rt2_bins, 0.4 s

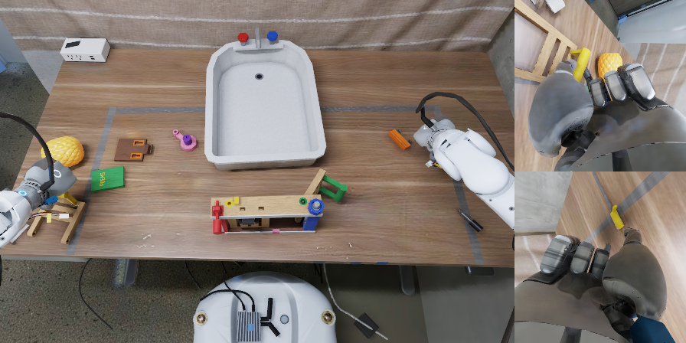R 607 -475 53, -4 -67 -74, -100 -2 8, 41, tips -53 -137 235, -49 -188 235, -20 -142 134, 1 -143 131, 21 -149 123. L 504 533 68, 14 68 -72, 97 -23 -3, 16, tips -62 153 217, -62 178 218, -32 149 122, -11 150 120, 9 156 112. Camera 158 9 845, 46 1 -89, -1 -100 -1

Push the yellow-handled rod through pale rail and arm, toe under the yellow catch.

0 127 106 115 127 112 126 163 129 126 128 129 131 127 128 128 128 128 128 128 128 128 128 128 128 128 128 128 128 255 128 128 128 128 128 128 128 128 128 128 128 128 128 128 128
